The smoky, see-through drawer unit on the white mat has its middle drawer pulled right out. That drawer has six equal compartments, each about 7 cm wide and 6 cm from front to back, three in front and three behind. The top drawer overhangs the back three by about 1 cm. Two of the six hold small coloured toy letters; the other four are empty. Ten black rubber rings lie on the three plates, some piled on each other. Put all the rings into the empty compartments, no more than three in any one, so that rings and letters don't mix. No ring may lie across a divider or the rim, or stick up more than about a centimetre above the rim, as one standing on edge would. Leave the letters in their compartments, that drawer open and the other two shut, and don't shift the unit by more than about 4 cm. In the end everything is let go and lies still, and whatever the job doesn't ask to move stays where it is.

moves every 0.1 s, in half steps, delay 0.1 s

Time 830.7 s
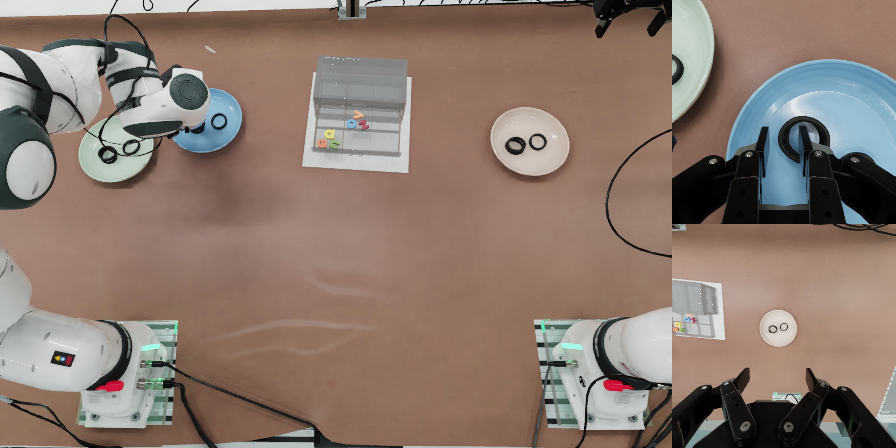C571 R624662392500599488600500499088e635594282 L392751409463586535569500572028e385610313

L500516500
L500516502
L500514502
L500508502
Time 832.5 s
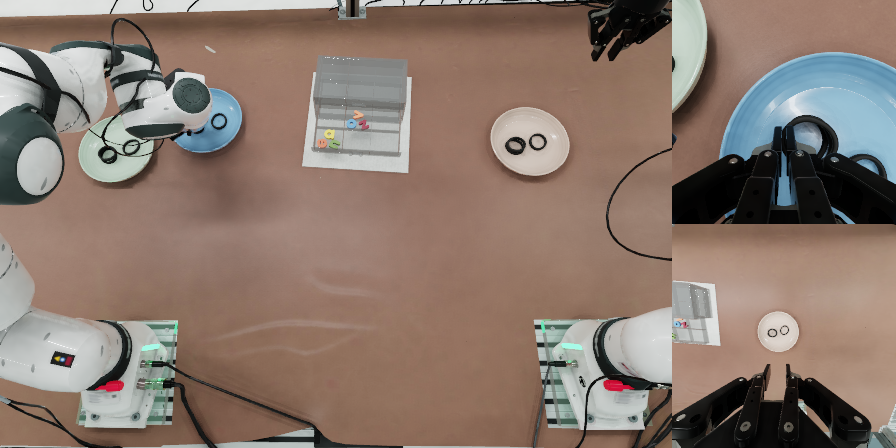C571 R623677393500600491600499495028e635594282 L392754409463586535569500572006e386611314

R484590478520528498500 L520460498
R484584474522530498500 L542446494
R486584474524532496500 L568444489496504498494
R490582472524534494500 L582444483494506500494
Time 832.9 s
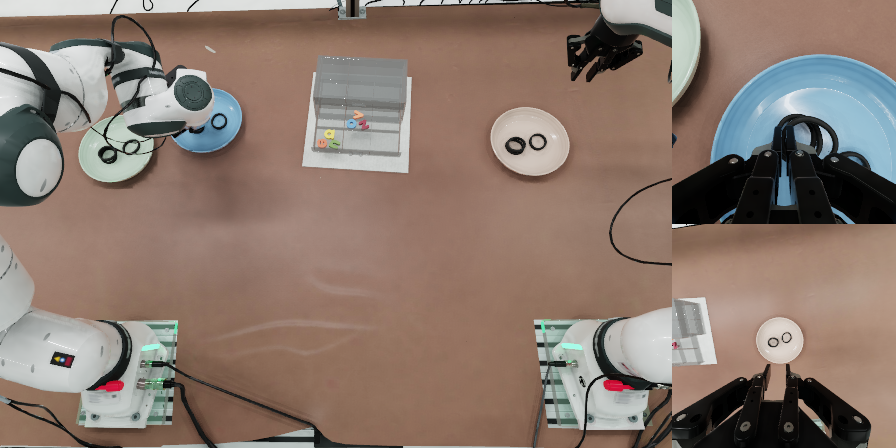C571 R620695394500600500598500480028e634593280 L397751411465586537569498572006e387611313

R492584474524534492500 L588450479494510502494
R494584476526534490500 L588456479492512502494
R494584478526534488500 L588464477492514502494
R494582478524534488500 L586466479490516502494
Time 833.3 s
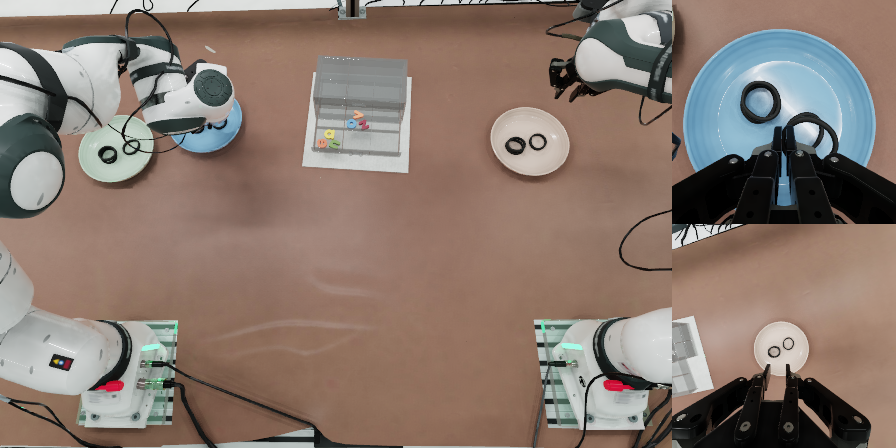C571 R619708392503599510594500465028e634593278 L410747410468587538573497569005e389609311

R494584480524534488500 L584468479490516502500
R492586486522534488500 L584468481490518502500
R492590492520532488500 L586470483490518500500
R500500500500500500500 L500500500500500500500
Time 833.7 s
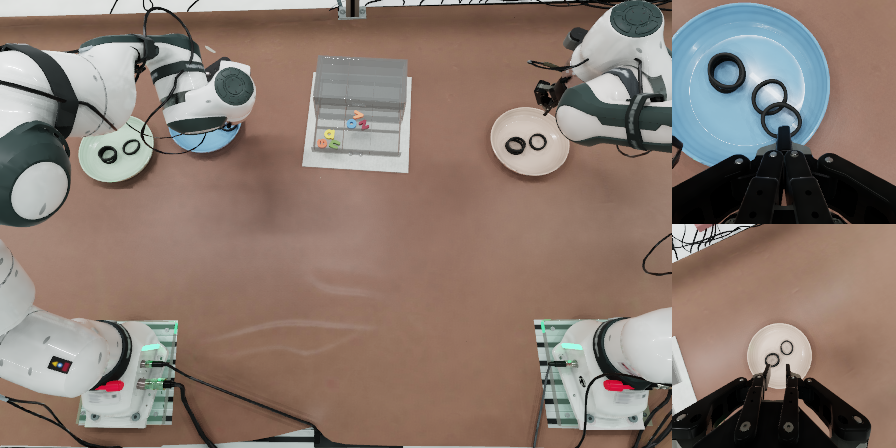C571 R618721390513597520586499449028e633593279 L425744408472588539578497562000e392609310

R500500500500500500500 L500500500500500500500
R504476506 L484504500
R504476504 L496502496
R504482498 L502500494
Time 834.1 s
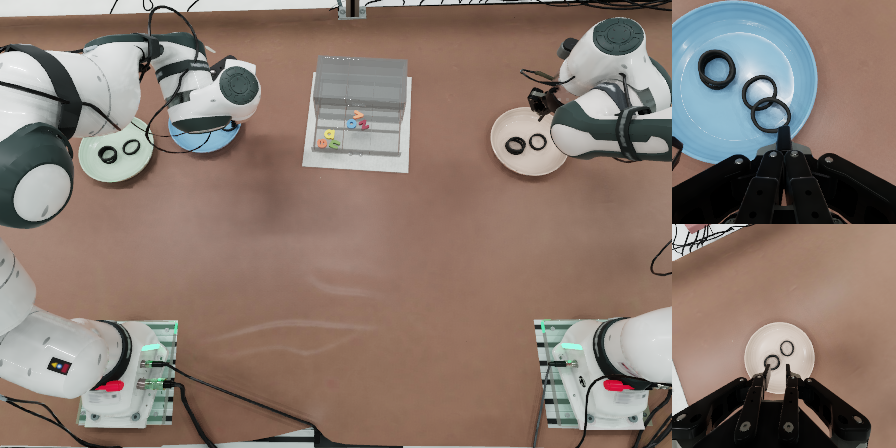C571 R618725390514597522584499446028e633594282 L426743409472587540578497562000e393609310

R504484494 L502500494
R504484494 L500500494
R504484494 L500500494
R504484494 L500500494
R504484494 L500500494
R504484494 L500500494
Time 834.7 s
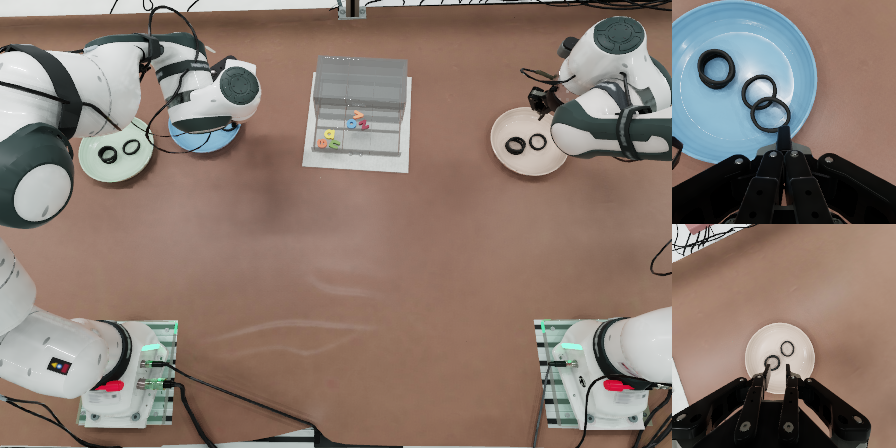C571 R618724390514597522585499447028e633594282 L427743409472587540579497562000e393609310

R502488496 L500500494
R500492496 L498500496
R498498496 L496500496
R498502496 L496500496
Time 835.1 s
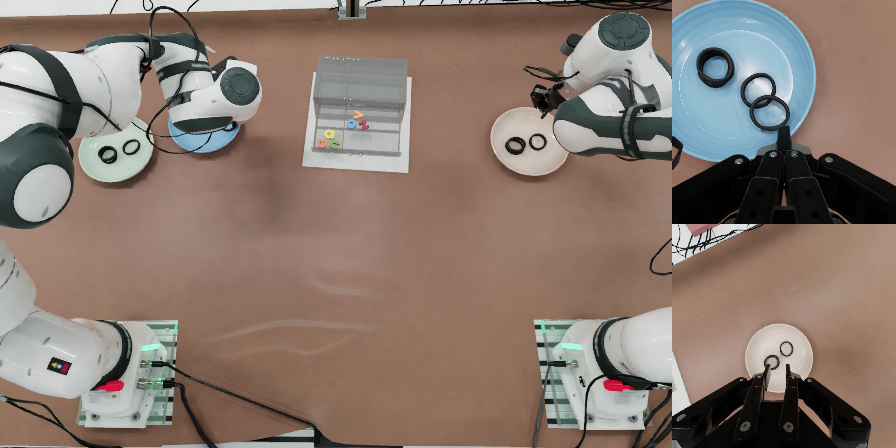C571 R618722390514597522585499447028e633593280 L427743409472588540579497562000e393609310

R500502496 L496500498
R500502496 L496500498
L484504498496500502528
L472508498494500506528
L456516498490494502526
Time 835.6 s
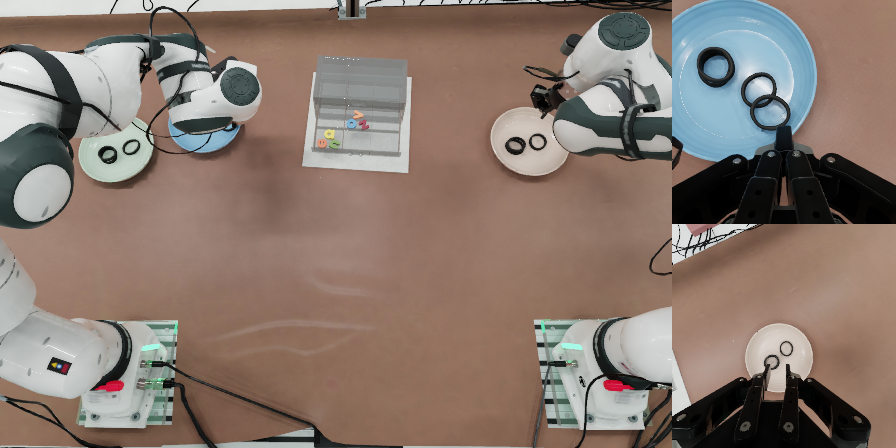C571 R618722390514597521585499447028e633593280 L427744408472588540579497561016e392610310

L448522497488490500512
L452522499488488498500
L458526500490490498500
L470524498490492496500
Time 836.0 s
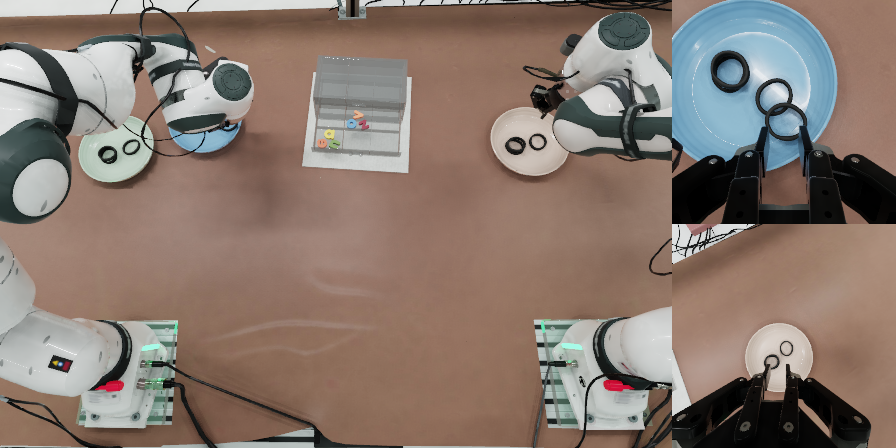C571 R618722390514597521585499447028e633593280 L420746408471589535576499565028e391610311

L478524498492494496500
L484522498494496496500
L488522500
L490522500
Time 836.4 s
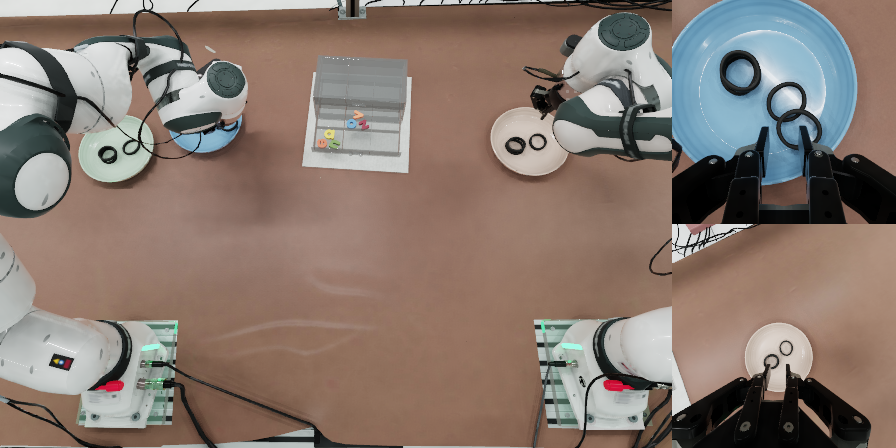C571 R618722389514597521585499447028e633593280 L417749408470590532574500567028e390611313

L490522502
L490520502
L492516504
L492510506
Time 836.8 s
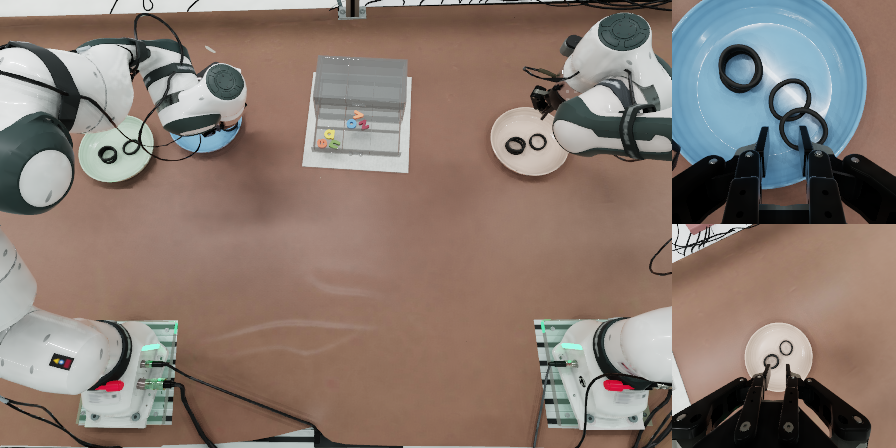C571 R618722389514597521585499447028e633593280 L417751407471590531574500567028e390612314

L494506506
L494502506
L494502508
L494502506
L494502506
L494502506
L494502506
L494502506
L494502506
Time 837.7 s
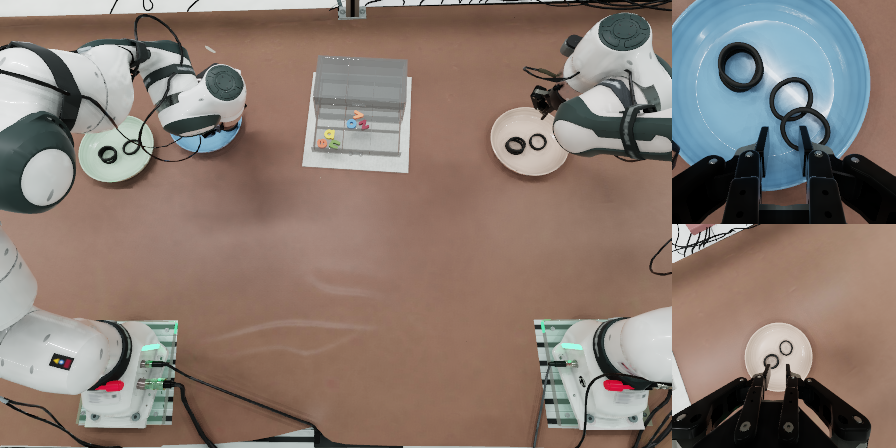C571 R618722389514597521585499447028e633593280 L417752407471591531574500567028e390612314

L496502504
hold
hold
hold
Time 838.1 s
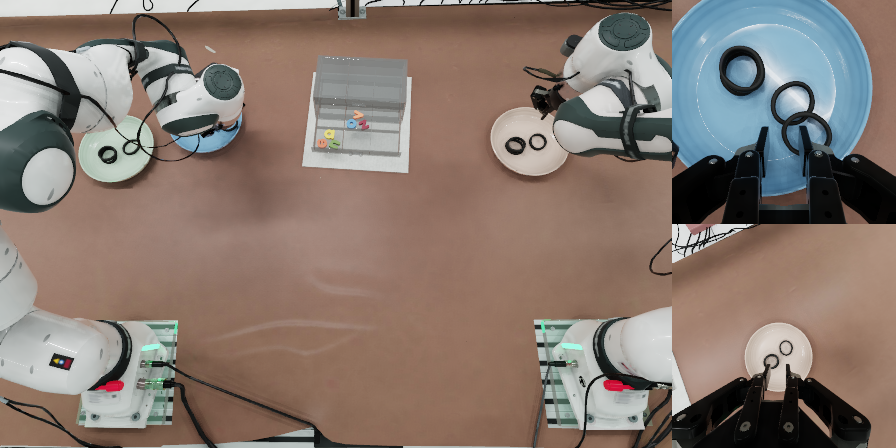C571 R618722389514597521585499447028e633593280 L416752408471591531574500568028e390612314

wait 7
R498514500 L502506504
R496526498 L502514506
R494554498504506498500 L502520506
R492576498506512496500 L502526504
R492594500512524490500 L500524504
R490602502516530486500 L498520504
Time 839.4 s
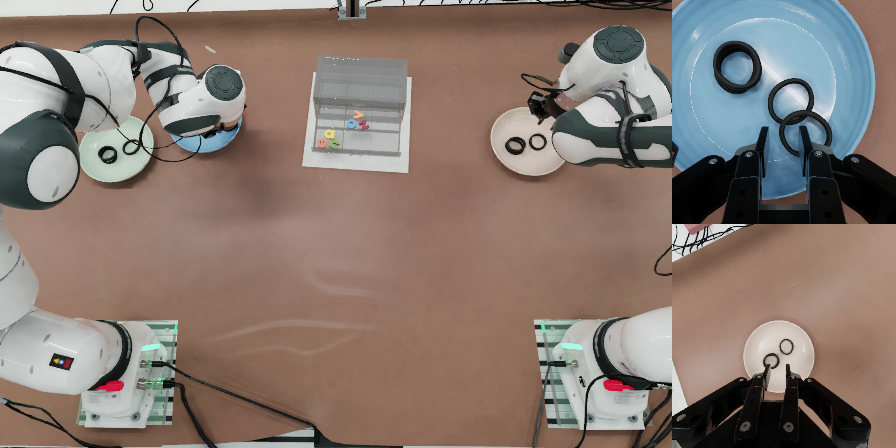C571 R618728388516596524582500443028e632594283 L416755408472591530574500567028e390614316

R490582506512526490500 L498512506
R486572508510520492500 L498504506
R492558514510516492500 L498498506
R496544520510514492500 L498496504
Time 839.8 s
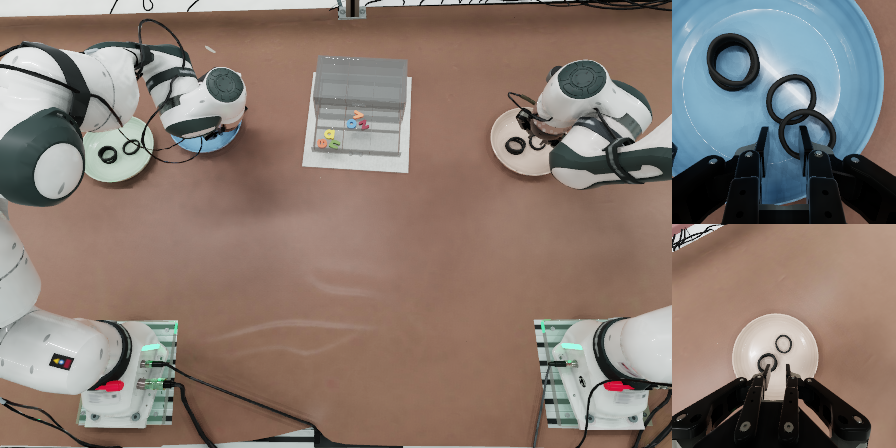C571 R616739385522594526576500435028e631596290 L416757408472591530574501567028e391615317

R496540522506510494500 L498498504
R496538524504506494500 L498498502
R498536524504502494500 L498498502
R500530524504502494500 L498498502
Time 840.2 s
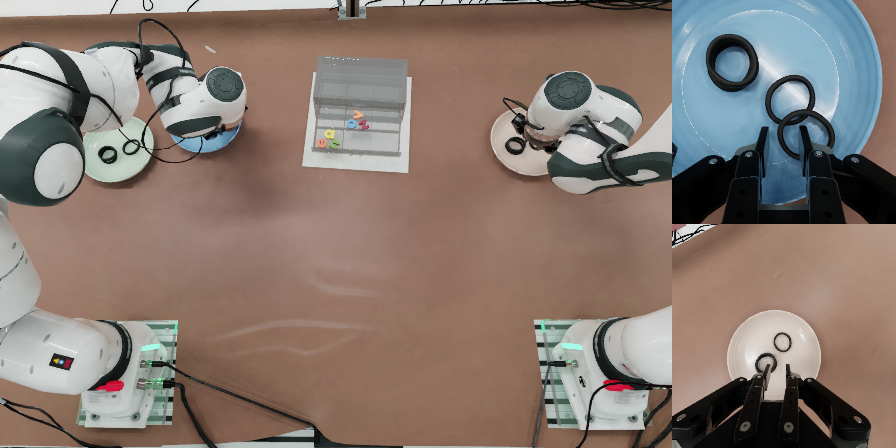C571 R616743385525593526573500431028e630598294 L416757408472591530574501567028e391615317

R500530522504502496500 L498498502
R498530522 L498498502
R498530520504500496500 L498498502
R498530520504500496500
